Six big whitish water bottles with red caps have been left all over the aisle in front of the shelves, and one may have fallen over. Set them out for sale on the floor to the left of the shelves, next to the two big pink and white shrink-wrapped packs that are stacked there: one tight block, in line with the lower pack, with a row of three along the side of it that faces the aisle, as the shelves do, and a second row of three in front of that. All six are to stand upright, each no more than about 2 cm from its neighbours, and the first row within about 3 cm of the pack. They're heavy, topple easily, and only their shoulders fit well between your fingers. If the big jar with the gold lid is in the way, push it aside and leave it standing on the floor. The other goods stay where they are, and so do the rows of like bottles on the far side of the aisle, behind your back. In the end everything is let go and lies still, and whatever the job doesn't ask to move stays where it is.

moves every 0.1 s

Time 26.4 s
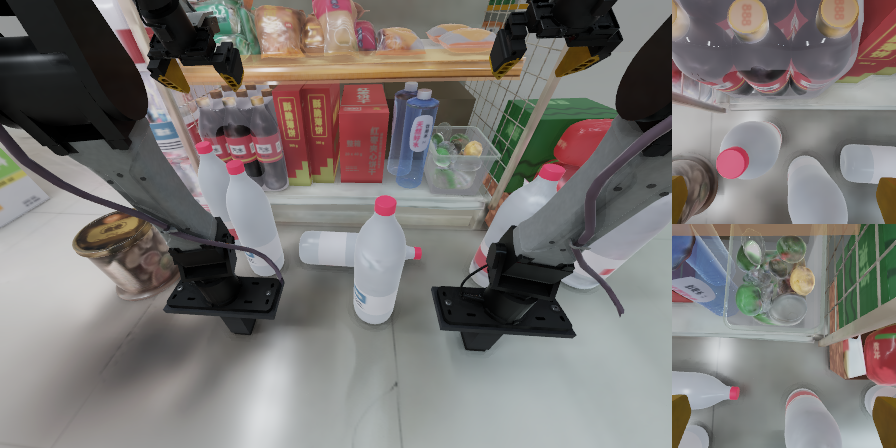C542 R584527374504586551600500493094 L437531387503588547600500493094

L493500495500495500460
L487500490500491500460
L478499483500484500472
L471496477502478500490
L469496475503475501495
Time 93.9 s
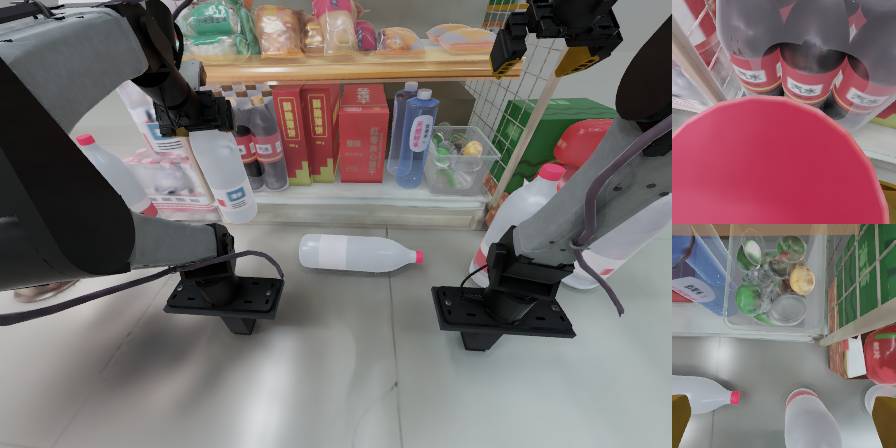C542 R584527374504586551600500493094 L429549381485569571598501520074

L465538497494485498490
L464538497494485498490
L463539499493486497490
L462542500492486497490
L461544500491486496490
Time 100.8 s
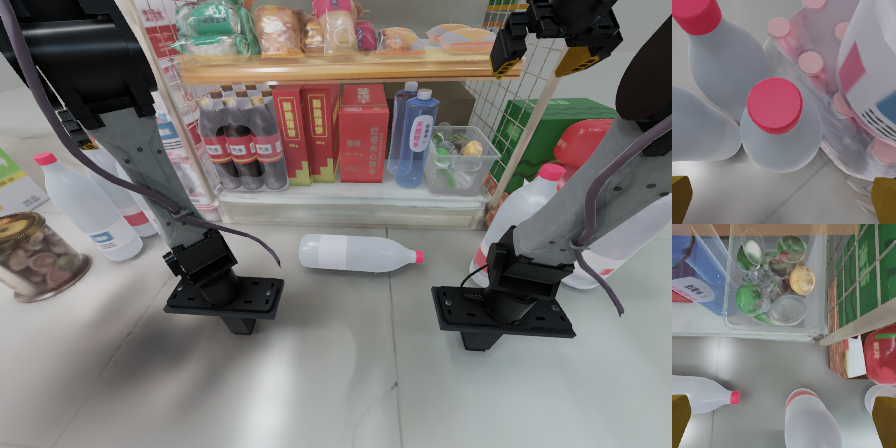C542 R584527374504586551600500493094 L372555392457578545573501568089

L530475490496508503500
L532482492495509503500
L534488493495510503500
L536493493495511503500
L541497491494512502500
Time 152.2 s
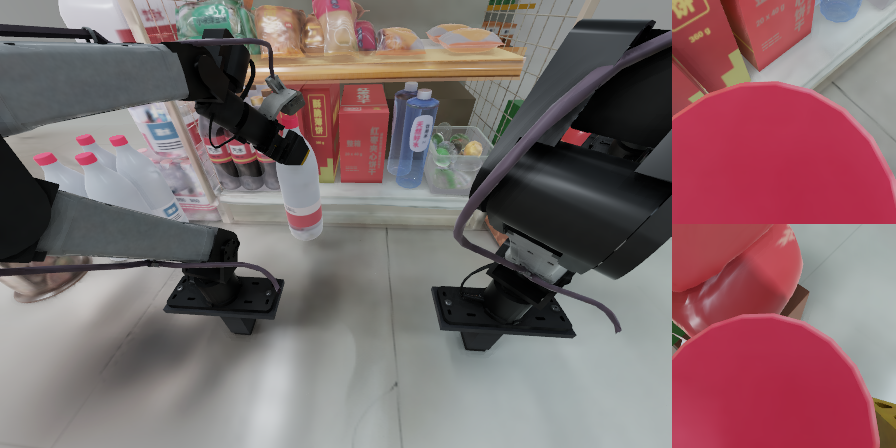C542 R622562345557570542559500419076 L475560377550570550569502428075

R454512513499482502490 L473522494495491501490
R460513512499483503490 L476522493495492501490
R460513514498482503490 L475522494495491500490
R458514517498480503490 L473520496496490500490
R466515513497483502490 L478520495496492500490
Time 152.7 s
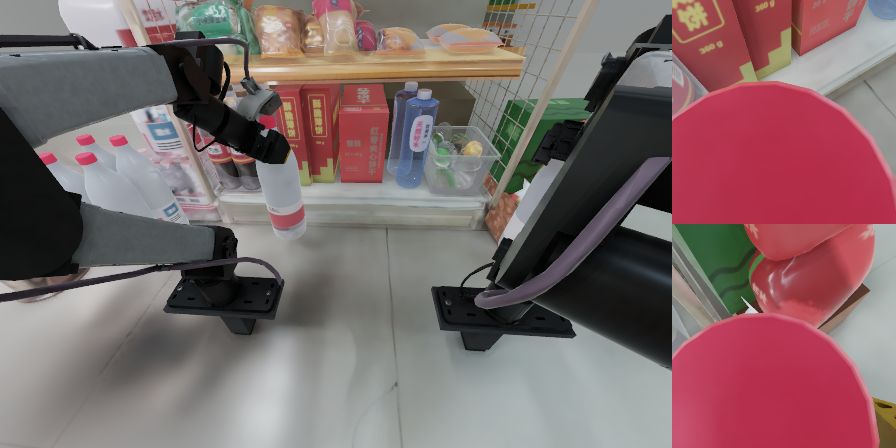C542 R607561352546570555577500436076 L463561378541571558581502441075

R466515515497482502490 L477521495496491500490
R464516517496481502490 L475522495495490499490
R470516512496484502490 L480522494495492499490
R468515513496484502490 L478522494495491499490
R465515516496482502490 L476521494495490499490
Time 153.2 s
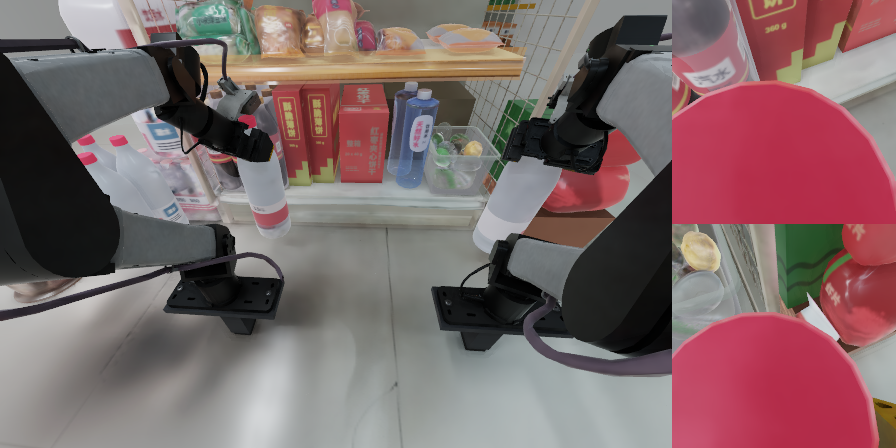C542 R595561359532569564589500455076 L452561380531570564589502455075

R471515513496485502490 L481521493495492498490
R468515513496484502490 L479521493495491499490
R464514514496482502490 L476521493495489498490
R469514511496484501490 L481521493495491498490
R465513508497483501490 L478521493496490498490
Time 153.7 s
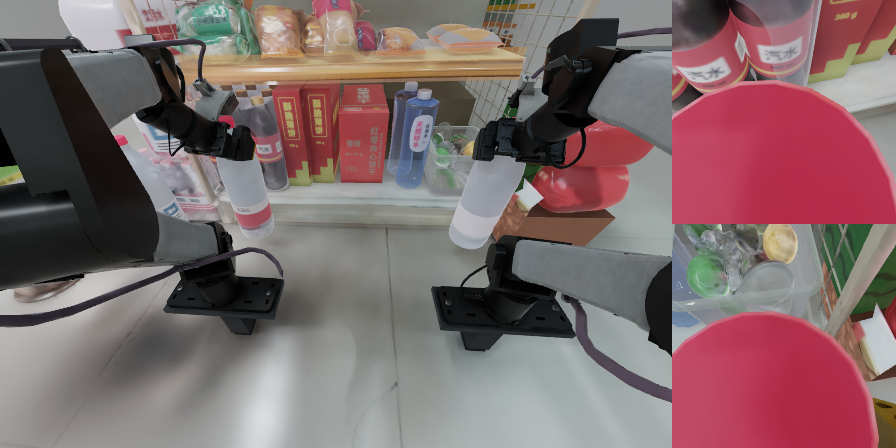C542 R582562365517570569597500477076 L441561380519571568596502471075

R460512506497481501490 L476520493496489498490
R466512505497484501490 L480520493496491497490
R464513502496483501490 L478520494496490498490
R460513499496481500490 L476520495496489497490
R466513498496484500490 L480520495496491497490
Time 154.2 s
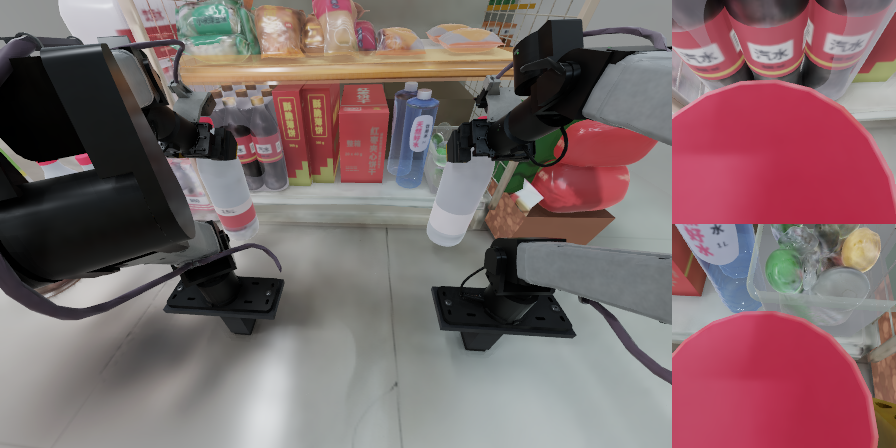C542 R567562367500570572600500500076 L429561379507570571599502488075

R464512496496483500490 L476520497496489497490
R461512494496482500490 L472520498496488496490
R467512494496484499490 L476520498496490496490
R465512493497483500490 L472518499496489496490
R461511493497482499490 L469515501497488496490
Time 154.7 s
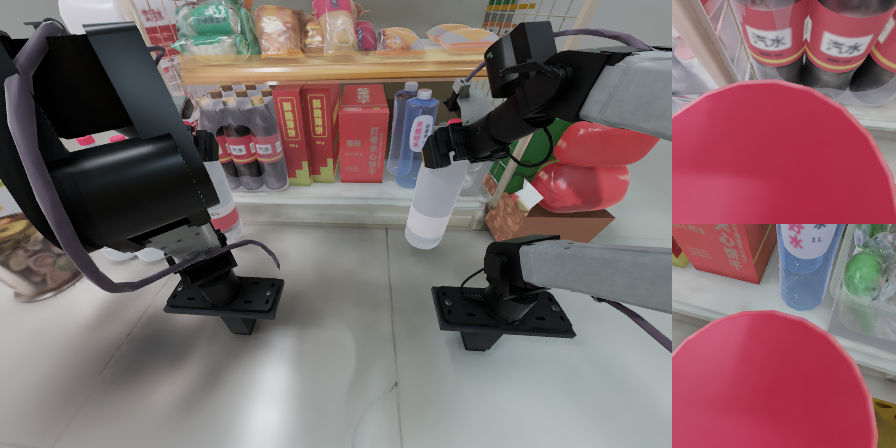C542 R553562366484570570597500522076 L418563379495572570600502505075

R466511494497484499490 L473513502497489496490
R463511494496484499490 L470508504499489497490
R461510495497483499490 L467503507500489498490
R463508496497484499490 L467501509500489498490
R461504498498485500490 L469498511501491499490
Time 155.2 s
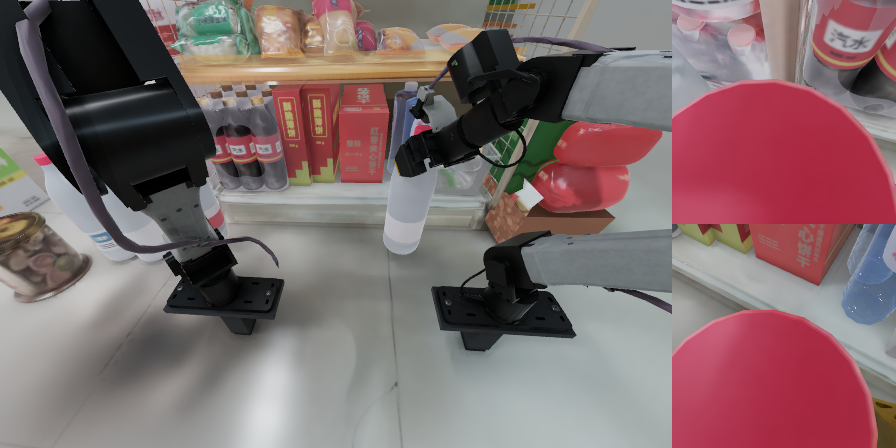C542 R538564365469572563590500544075 L405565381487573567598500519075

R457501499499484500490 L473498512501493499490
R453498500500484500490 L474500514500494499490
R466493501501489501490 L482502510500496499490
R466488503502490501490 L484501511500496499490
R462487505502490501490 L484500513500497499490
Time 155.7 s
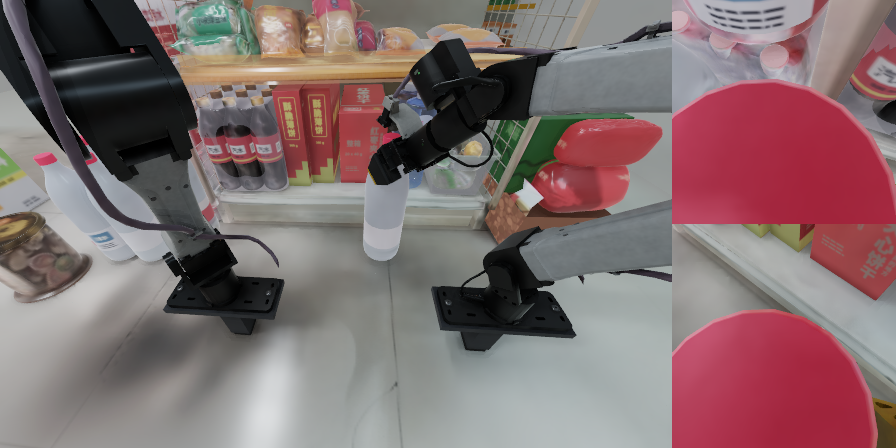C542 R524567364460574555581500559075 L397564386484573566597500524075

R454488506502488501490 L481499518500497499490
R466488504501491502490 L485499514
R465488502501491502490 L487498512
R462489502501491502490 L489499512
R456491503501490501490 L489502514
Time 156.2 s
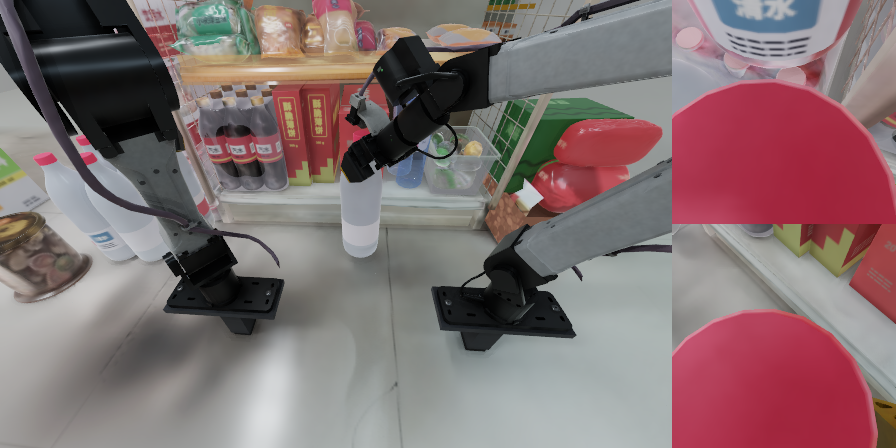C542 R509566367454574549573500568075 L391564391483573566597499526075

R453489503502490502490 L491508513
R452488503502490503490 L493513511
R462495502502492503490 L497518508
R472502501501494502490 L500524504
R484512499500496501490 L504530500
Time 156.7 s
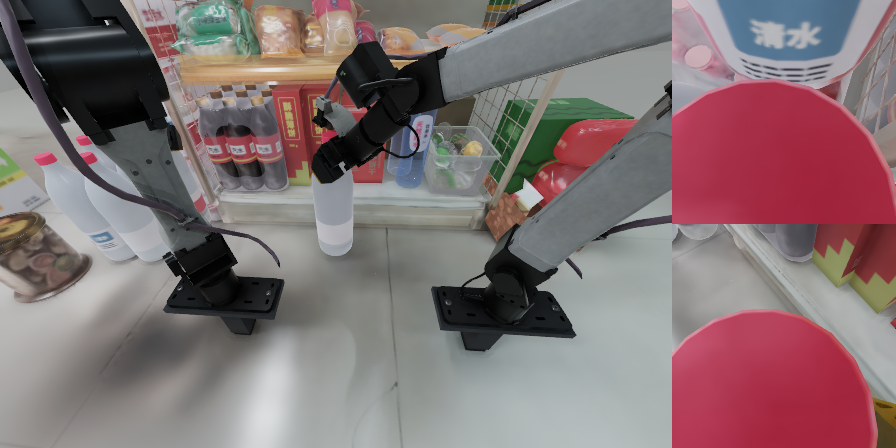C542 R495567369448573546566500575075 L387565396480570569596501527075

R491519498 L507538496497500497490
R495514496 L510539493495500495490
R499520492 L511540491494500495490
R503528489498498498490 L510536492495500496490
R504534488497498497490 L509532493496500498490
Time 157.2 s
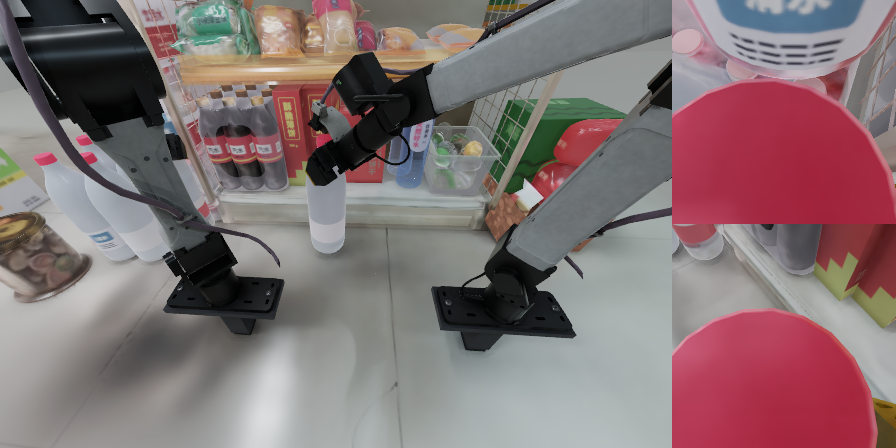C542 R492570371446569548566500575075 L387572396481571568596500527075

R505530488496498496490 L508527494497500498490
R505526488496498496490 L509526493496500498490
R503521489498498497490 L510527493496500497490
R502518490498498498490 L510528492496500497490
R502516490498498498490 L510527492496500497490
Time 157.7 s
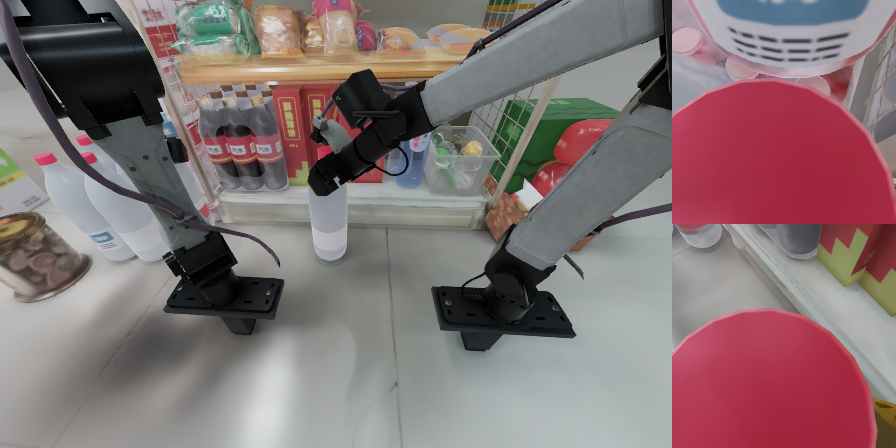C542 R492575370446570547566500575075 L387574397480570568596501527075

R503515490498498498490 L510524492496500497490
R504515490498498498490 L510522492496500497490
R504514490497498497490 L509521493496500497490
R504514490497498497514 L509521493496500497515
R504513490497498497514 L509519493496500497515
